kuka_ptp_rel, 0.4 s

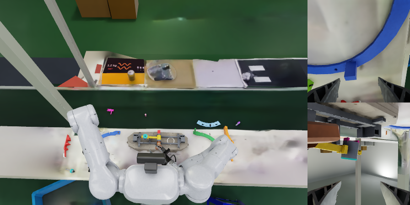R joints -26 -49 -55 -122 -150 34 67, 258 14 138, 70 70 -14, -71 70 1, 45. L joints 145 69 -67 -139 -58 31 22, 168 418 100, 12 45 -89, -98 20 -3, 45. Camera -124 -32 1317, 53 4 -85, 3 -100 -2

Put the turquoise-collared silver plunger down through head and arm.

R: GRIP(45.5)
L: PTP_REL {A1 1.79, A2 -1.42, A3 3.38, A4 0.87, A5 2.00, A6 -0.08, A7 2.71}
L: GRIP(45.6)
